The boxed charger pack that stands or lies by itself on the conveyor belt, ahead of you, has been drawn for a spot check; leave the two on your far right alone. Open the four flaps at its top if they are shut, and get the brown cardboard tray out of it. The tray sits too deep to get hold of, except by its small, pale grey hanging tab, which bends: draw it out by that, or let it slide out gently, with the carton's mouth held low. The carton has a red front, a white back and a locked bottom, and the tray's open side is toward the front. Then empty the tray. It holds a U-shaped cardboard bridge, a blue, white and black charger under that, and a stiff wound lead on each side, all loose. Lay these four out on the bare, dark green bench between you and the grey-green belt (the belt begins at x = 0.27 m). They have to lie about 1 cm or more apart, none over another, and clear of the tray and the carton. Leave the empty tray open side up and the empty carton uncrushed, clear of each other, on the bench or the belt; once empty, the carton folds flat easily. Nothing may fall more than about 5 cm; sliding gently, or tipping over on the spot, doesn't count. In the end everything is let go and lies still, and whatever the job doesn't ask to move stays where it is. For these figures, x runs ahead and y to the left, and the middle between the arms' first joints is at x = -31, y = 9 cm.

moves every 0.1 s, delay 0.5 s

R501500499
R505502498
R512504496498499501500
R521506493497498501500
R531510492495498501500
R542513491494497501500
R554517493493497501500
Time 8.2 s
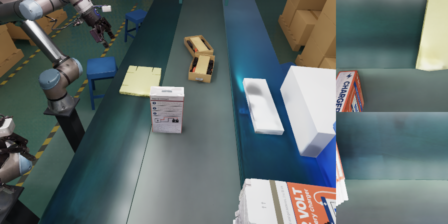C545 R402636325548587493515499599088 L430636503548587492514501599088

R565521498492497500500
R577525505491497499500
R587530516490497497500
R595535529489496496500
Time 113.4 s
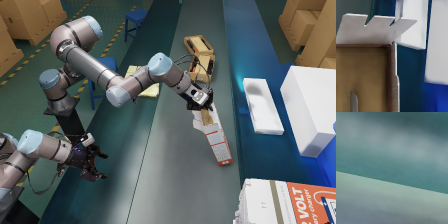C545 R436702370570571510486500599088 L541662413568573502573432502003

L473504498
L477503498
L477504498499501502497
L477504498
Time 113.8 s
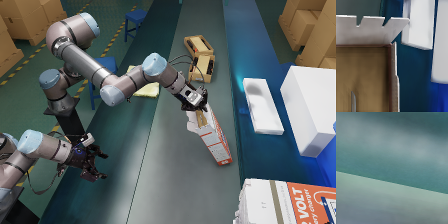C545 R436702370570571510486500599088 L535663412566575502575433502003

L476505498500501502497
L475506498
L475507498500500503497
L475507498
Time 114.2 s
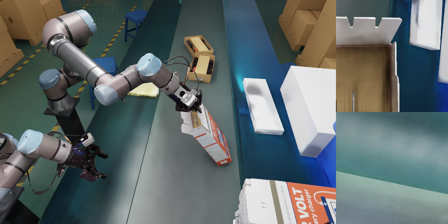C545 R436702370570571510486500599088 L530664412565576502576435502003

L478506498
L478507498500500502497
L478508498499500502497
L477509498499500502497
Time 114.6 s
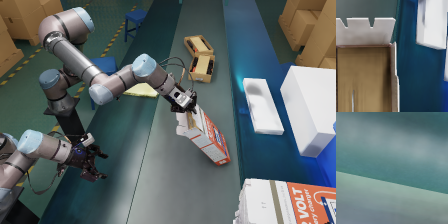C545 R436702370570571510486500599088 L524666412564577502577436501003

L477510499499500503497
L476510498
L476510498
L479509498
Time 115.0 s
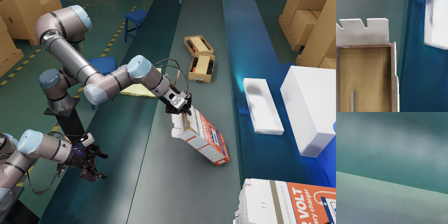C545 R436702370570571510486500599088 L519668412562578502578438502003

L480510498500500502497
L480511498
L479512498500500503497
L479513499
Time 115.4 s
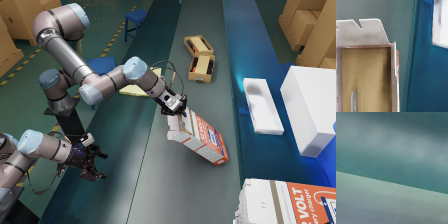C545 R436702370570571510486500599088 L514670412561579502579439502003

L478514499
L478514499500501503497
L481512498
L481513498
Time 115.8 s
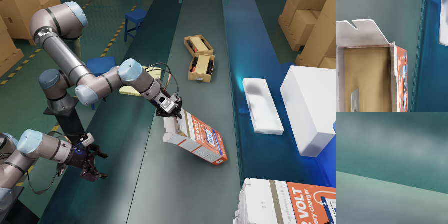C545 R436702370570571510486500599088 L509673412560580502580440502003

L482514498499500502497
L481515498
L481516498499500503497
L480517498
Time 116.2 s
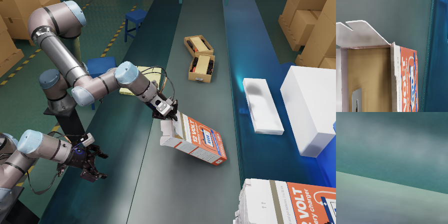C545 R436702370570571510486500599088 L505676412558581502581442502003

L480517498
L482515499
L483515499500500502497
L484516499
